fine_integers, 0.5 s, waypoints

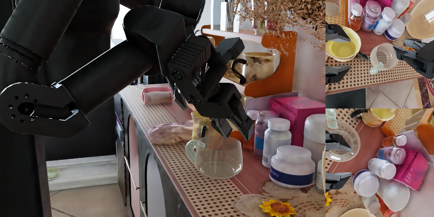R 296 -240 110, 57 20 -80, 52 -84 16, 47. L 255 -60 131, 22 -49 -85, -97 -6 -22, 51. Camera 1 -900 363, 19 94 -27, 98 -20 -1
29640,-24024,10954,-28265,-8773,-9882,4677,25462,-5986,13082,20093,-20114,7657,5069

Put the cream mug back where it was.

29640,-24024,10954,-28253,-8767,-9886,4654,25513,-6038,8578,20122,-20082,7607,5002
